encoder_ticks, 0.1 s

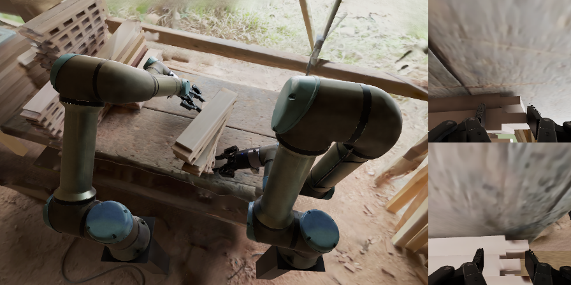R joints 80 -75 159 -173 -35 -90, 304 0 38, 13 81 -58, -99 16 1, 56. L joints 78 -45 86 -122 -145 103, 629 81 39, -27 -77 -57, 95 -32 -1, 55. Camera -198 -3 939, 56 1 -83, 4 -100 1
2959,1194,3856,75,1647,1020,56,2931,1540,3032,661,402,3215,55

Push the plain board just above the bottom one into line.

2962,1180,3869,72,1647,1025,55,2921,1535,3031,681,405,3235,55
